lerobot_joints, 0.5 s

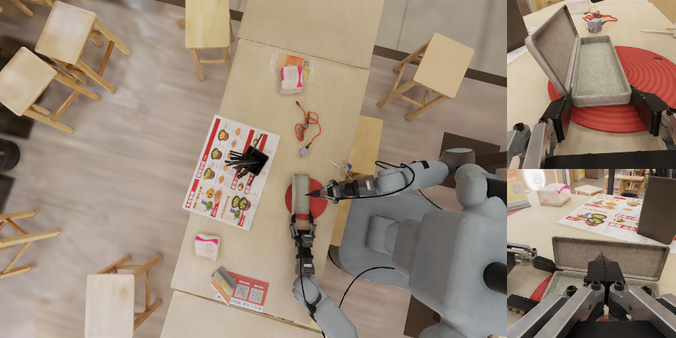R joints -83 64 19 136 22 -36 5, 445 -90 91, 86 36 -35, 39 -92 0, 0. L joints 43 -45 11 -100 -33 8 42, 434 -21 10, 23 -91 -34, -97 -24 0, 58. Camera 649 -46 1142, 2 -8 -100, -97 -26 0
{"right_j1.pos": -82.7, "right_j2.pos": 63.8, "right_j3.pos": 19.1, "right_j4.pos": 135.9, "right_j5.pos": 22.3, "right_j6.pos": -35.6, "right_j7.pos": 4.6, "right_grip.pos": 0, "left_j1.pos": 43.1, "left_j2.pos": -45.1, "left_j3.pos": 11.0, "left_j4.pos": -99.7, "left_j5.pos": -33.4, "left_j6.pos": 8.0, "left_j7.pos": 41.9, "left_grip.pos": 58}

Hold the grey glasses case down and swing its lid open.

{"right_j1.pos": -82.7, "right_j2.pos": 63.7, "right_j3.pos": 19.1, "right_j4.pos": 135.9, "right_j5.pos": 22.4, "right_j6.pos": -35.6, "right_j7.pos": 4.7, "right_grip.pos": 0, "left_j1.pos": 47.1, "left_j2.pos": -42.1, "left_j3.pos": 5.8, "left_j4.pos": -107.0, "left_j5.pos": -37.3, "left_j6.pos": 14.3, "left_j7.pos": 31.4, "left_grip.pos": 43}
